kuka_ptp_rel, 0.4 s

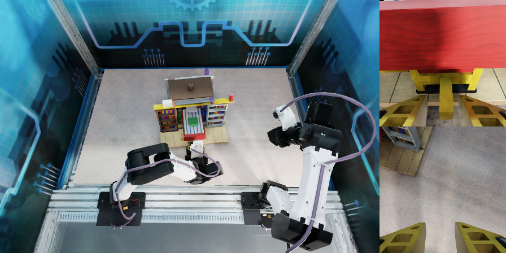R joints -20 54 68 -78 -23 -38, 200 -305 252, 52 24 -82, 42 -91 0, 23. L joints -75 121 56 -3 -68 -65, 244 -8 27, 93 11 -34, 10 -99 -3, 26. Camera -152 -7 942, 48 2 -88, 0 -100 -2

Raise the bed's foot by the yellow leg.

R: GRIP(23.3)
L: PTP_REL {A1 -0.14, A2 0.11, A3 0.25, A4 -0.43, A5 -0.05, A6 -0.34}
L: GRIP(27.3)
